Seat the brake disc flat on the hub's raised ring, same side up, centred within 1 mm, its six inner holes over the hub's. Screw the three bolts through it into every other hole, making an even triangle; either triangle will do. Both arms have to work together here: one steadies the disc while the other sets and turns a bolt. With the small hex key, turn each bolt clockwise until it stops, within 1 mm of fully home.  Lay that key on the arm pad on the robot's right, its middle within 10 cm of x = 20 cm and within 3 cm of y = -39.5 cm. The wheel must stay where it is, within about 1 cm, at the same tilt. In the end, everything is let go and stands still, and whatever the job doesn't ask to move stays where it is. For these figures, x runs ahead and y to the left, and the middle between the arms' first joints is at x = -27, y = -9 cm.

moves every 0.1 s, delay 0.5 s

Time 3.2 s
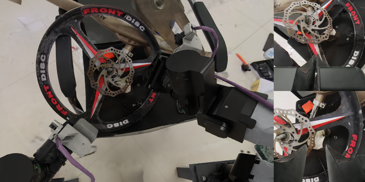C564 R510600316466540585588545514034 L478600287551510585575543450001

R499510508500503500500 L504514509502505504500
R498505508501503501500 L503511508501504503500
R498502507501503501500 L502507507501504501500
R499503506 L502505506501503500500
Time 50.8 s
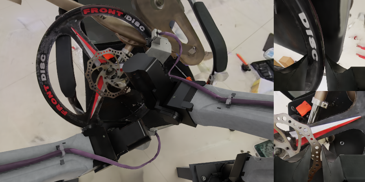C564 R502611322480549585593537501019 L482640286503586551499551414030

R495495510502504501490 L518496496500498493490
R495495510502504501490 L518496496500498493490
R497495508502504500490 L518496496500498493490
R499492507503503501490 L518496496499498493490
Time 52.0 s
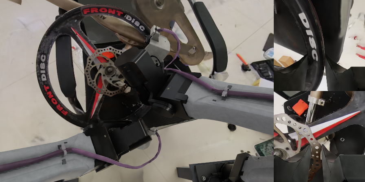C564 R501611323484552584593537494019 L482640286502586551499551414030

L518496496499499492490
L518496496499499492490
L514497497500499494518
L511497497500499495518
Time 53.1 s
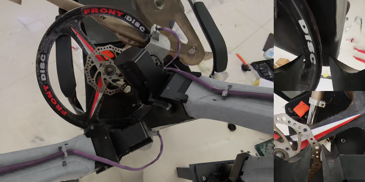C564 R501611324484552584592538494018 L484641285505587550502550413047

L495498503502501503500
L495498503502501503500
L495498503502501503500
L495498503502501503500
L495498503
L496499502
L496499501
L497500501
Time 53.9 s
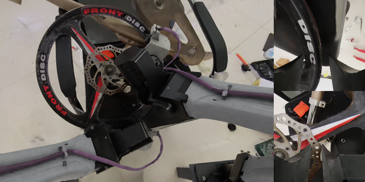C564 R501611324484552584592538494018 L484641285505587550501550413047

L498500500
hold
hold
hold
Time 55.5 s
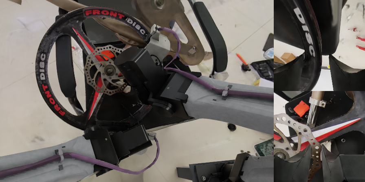C564 R501611324484552584592538494018 L480634281499587549493549413047

L500489510509500480500
L500488510509500480500
L500488510509500481500
L500489509508501481500
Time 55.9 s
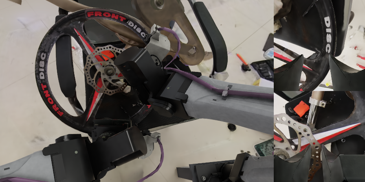C564 R501611324484552584592538494018 L485625283523578559509558419047

L500490509508501481500
L501490509509501481500
L501490508509502481500
L501491507508502481500
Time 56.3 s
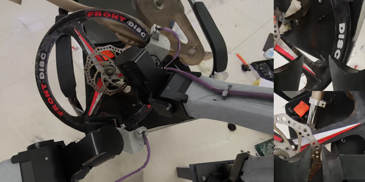C564 R501611324484552584592538494018 L483621288537563569526564428047

L501491507508502481500
L502492507508503483500
L503495505506503486500
L503501503504503490500
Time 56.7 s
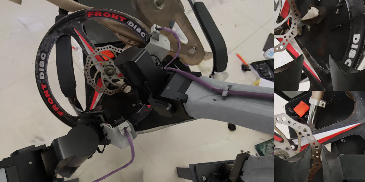C564 R501611324484552584592538494018 L482618292546544577543565437047

L504500502504503490500
L504499503504503489500
L504499503504503489500
L505501501502504492500
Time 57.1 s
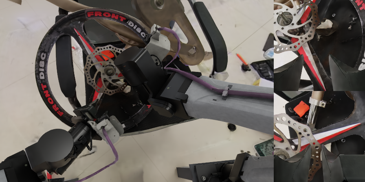C564 R501611324484552584592538494018 L480614296551523583559560446047

L506504498499504496500
L507502497499504497500
L507498497499504497500
L507499497499504498500
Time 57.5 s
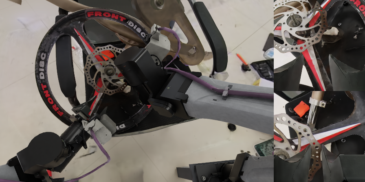C564 R501610324484552584592538494018 L479612299552509585567556452047

L507498497500504498500
L506496498500503497500
L504497499500502498500
L503499499
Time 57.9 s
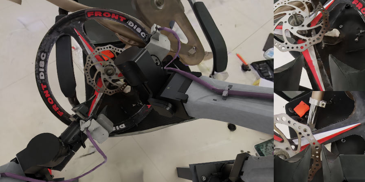C564 R501610324484552584592538494018 L479613299553509585568555452047

L501498500
hold
hold
hold
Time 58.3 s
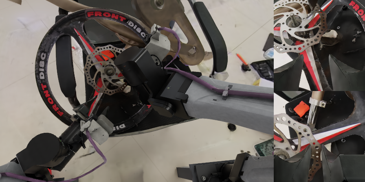C564 R501610324484552584592538494018 L480613298555509583568554450047

L500498501
L500498501
hold
hold
R500502498499501501490
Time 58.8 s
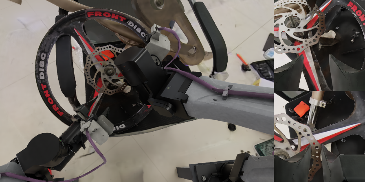C564 R501610324484552584592538494018 L480613298556509583567554449047

R500503497497501502490
R500504496496502503490
R500505495495502503490
R499505496495503504490
R498504496496503505490
R498502497497502504490
R498501498498501503490
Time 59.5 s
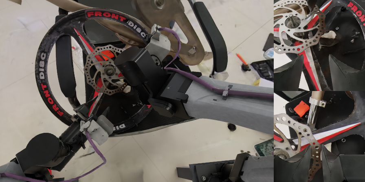C564 R501611323484553583592539493018 L480613298556508583567554449047

R499501499
hold
hold
hold
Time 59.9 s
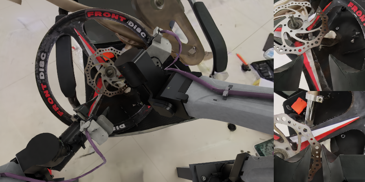C564 R501612322484555582590541489018 L480613298556508583567554449047

R499502500
R499502500
R499502500
R499502500
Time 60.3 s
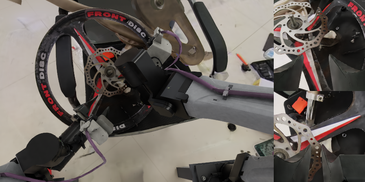C564 R501612322484556582590542489018 L480613298555508583567554449047

R499502500
R500502500
R500502500
R499502500
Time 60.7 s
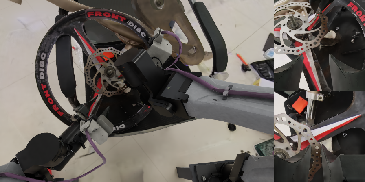C564 R501612322484556581590543488018 L480613298555508583567554449047

R500502500
R499502500
hold
R500502500
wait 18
R499501501
R499502501500500499490
R499501501
hold
hold
hold
hold
hold
hold
hold
hold
R500500500500500500514
R500500500500500500514
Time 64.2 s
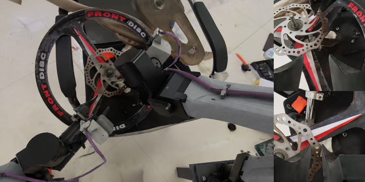C564 R500613322484556581590543488018 L480613298556508583568554449047

R500500500500500500512
hold
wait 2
R500499500 L500500500500500500460
R500498500 L500500500500500500460
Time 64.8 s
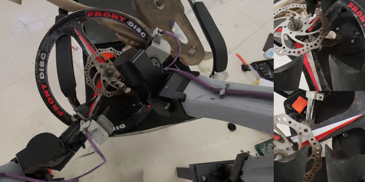C564 R500613322484556581590543488031 L480613298556508583568554449047

R500497500 L500500500500500500478
R500497500
R502493495 L500501499501496498500
R504489491 L499501498503493496500
R502488492 L498506498501493498505
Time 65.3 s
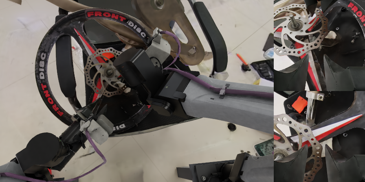C564 R500613322484556581590543488031 L480613298556508583568554449005

R502480493502500503500 L496512499498495501505
R502477493502500504500 L496509501498496501500
R502476493503500504500 L498507502
R501477493502499503500 L499506502
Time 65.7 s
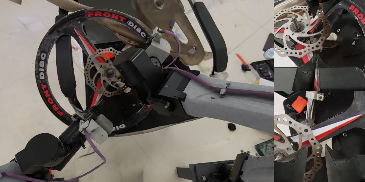C564 R501614321486558580591540487031 L481610299554502584571552453001

R501480492502499503500 L500504502
R500480492502499503500 L500504503
R500480492502499503500 L500505503
R500482493502500503500 L500505503
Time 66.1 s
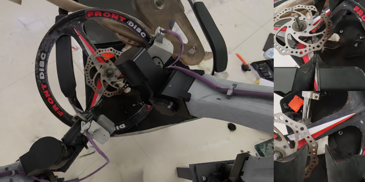C564 R503611321486558580590541487031 L480612299551504586572553455001

R499484495502500503500 L500505501
R498486495502500503500 L501504500
R498487496502499503500 L501503499
R498487496502499503500 L501504499
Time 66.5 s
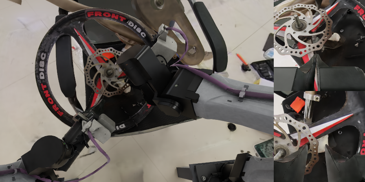C564 R504608319486558580591540487031 L480613300550504587573553456001

R498487495502499503500 L501503499
R498490496 L501503499
R499495498 L501501499
hold
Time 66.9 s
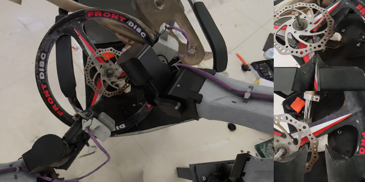C564 R504608319486558580591540487031 L480613300549504587573553456001

hold
hold
R504501495494503502500 L499501501
R507502490488506504500 L498500502500499500500
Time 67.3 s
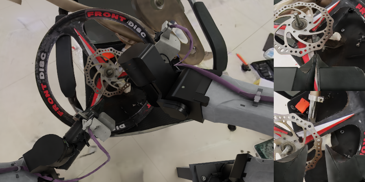C564 R503604318484556581589543488031 L480613300549504587573552456001

R505503488485508509500 L498500503
R499503488484509513500 L499500502
R498509487482510514500 L500500502
R499513488481512513500 L500500502
R500518489481513512500 L500500503
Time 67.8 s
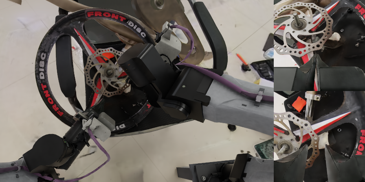C564 R506606316488561578591539483031 L480613300550504587573552456001

R499521490480514511500 L500500503
R499526490480514509500 L501499503
R499530490479515508500 L501499502
R499532490479516507500 L501498502
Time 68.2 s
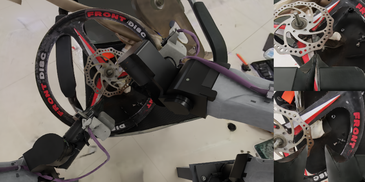C564 R508607311490573568585542468031 L480614301549505587573552456001

R499532491479516506500 L501498502
R499533491480517505500 L501499502
R499535491480518505500
R499537491480518504500 L501500501
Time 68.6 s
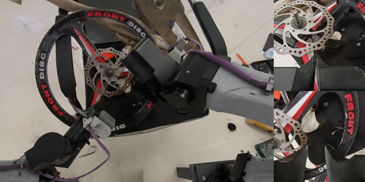C564 R509612307492583556576541450031 L480614301549505587573552456001

R500538492480519504500
R498536496484515503500
R497533499488511503500 L500500501
R497530501491507501500
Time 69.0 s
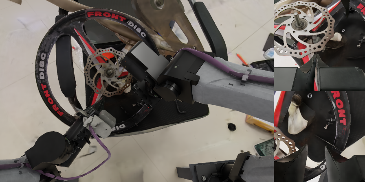C564 R509620304496591541565533432031 L480614302549504587573552456001

R497526502493505501500
R500522501493504500500
R500519502495503500500
R500518503496502501500
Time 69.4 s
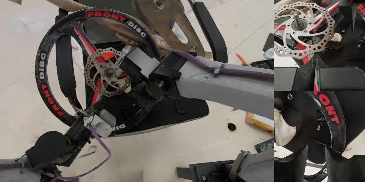C564 R508629303499596528553524419031 L480614302549504587573552456001

R499519503496502500500 L500501501
R501520502495501499500
R501521502495501499500
R500518503496501500500
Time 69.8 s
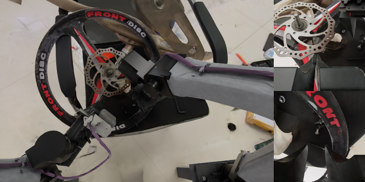C564 R507633304499597525550522416031 L480614302549504587573552456001

R501515502496501500500
R502513501496501500500
R502512501496501500500
R502512501496501500500
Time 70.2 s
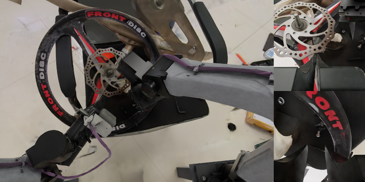C564 R506636305499597525550522416031 L480614302549504587573552456001

R502512501496501500500
R502512501496501500500
R502509499497500499500
R501505499
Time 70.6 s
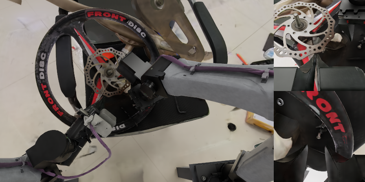C564 R506636305499597525549522416031 L480614302549504587573552456001

R500502499
hold
hold
hold
L502499500
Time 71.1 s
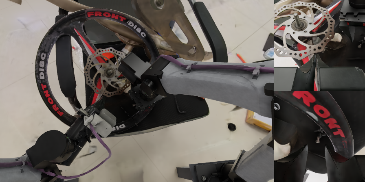C564 R506639305499598522549519415031 L480614302549504587573552456001

L504499499500501499500
L504499499
L503500499
L503499499
L503499499
L503499499
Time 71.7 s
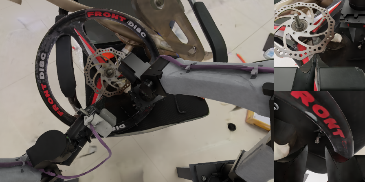C564 R506639305499598522549519415031 L481613303549504587574552456001

L502499499
L502499499
hold
R500503500500500500485
R500506500500500500485 L501499499
R501506499500500500491
R503505498
R504504497
R505504496
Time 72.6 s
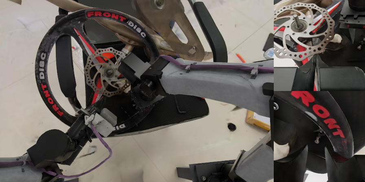C564 R506639305499598522549520415025 L481614303549504587573552456001

R505504496
R505504496
R505504496
R505504496
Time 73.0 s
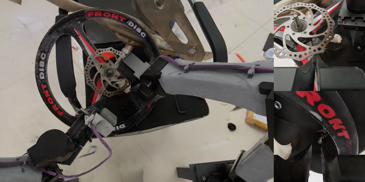C564 R505640306498597523549521415017 L481614303549504587574552456001

R505504496
R503502498
hold
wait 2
R499501499
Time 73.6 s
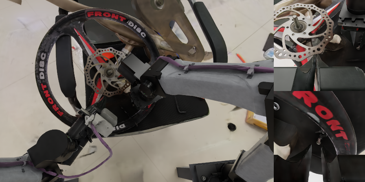C564 R506641305499598522549520415017 L481614303549504587573551456001

R497502497
R497504497
R497505497
R496506497
R496507496
R496507496
R496506497
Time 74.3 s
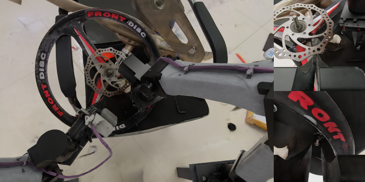C564 R506641305499597522549520415017 L481614303549504587573551456001

R496506497
R496506497
R496506497
R495506496
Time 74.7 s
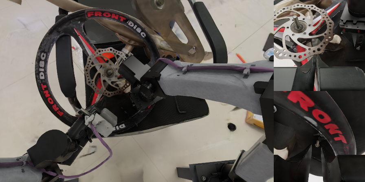C564 R506642306499597522549520415017 L481613303549504587574551456001

R495506496
R495507496
R500500500
hold
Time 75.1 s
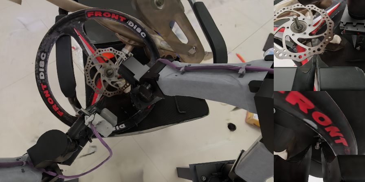C564 R506643306499598522549520415017 L481613303549504587574551456001

R499499499
R499498498
R499497498
R498496498
R498495499
R498494499
R498493499
R498493499
R496493496501499501500
R495492494501498501500
R495492493
R496492495
R496492495
R496492495
R496492495
R496492496
R496492497
R497493500
R498496500
hold
